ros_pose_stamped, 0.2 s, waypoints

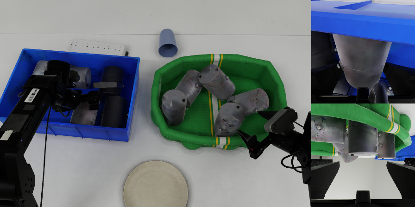R 320 -261 147, 66 56 -50, -64 77 0, 87. L 433 236 43, 30 -26 -92, 8 96 -25, 76. Camera -33 -5 862, 50 1 -86, 1 -100 -1
right_pose: {position: {x: 0.3203, y: -0.2610, z: 0.1467}, orientation: {x: -0.296, y: 0.814, z: 0.173, w: 0.470}}
right_gripper: {position: 0.0874}
left_pose: {position: {x: 0.4329, y: 0.2356, z: 0.0427}, orientation: {x: 0.019, y: 0.979, z: -0.132, w: 0.156}}
left_gripper: {position: 0.0759}

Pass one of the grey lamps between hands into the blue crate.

right_pose: {position: {x: 0.3193, y: -0.2609, z: 0.1447}, orientation: {x: -0.294, y: 0.816, z: 0.177, w: 0.466}}
right_gripper: {position: 0.0878}
left_pose: {position: {x: 0.4340, y: 0.2356, z: 0.0468}, orientation: {x: 0.020, y: 0.977, z: -0.136, w: 0.161}}
left_gripper: {position: 0.0352}
